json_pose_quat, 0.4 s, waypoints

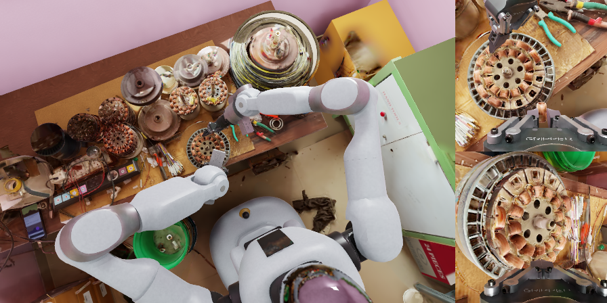R 513 29 497, 6 65 -76, -2 76 65, 0. L 367 38 573, 23 -15 -96, -68 -73 -4, 12. Camera 231 59 1735, 14 -7 -99, -44 -90 0
{"right": {"position": [0.513, 0.029, 0.497], "rotation": [0.030, 0.002, 0.938, 0.345], "gripper": 0.000}, "left": {"position": [0.367, 0.038, 0.573], "rotation": [0.030, 0.921, -0.364, 0.135], "gripper": 0.012}}

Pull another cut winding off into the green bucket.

{"right": {"position": [0.511, 0.026, 0.491], "rotation": [0.029, 0.003, 0.940, 0.339]}, "left": {"position": [0.371, 0.116, 0.512], "rotation": [0.023, 0.946, -0.306, 0.109], "gripper": 0.000}}
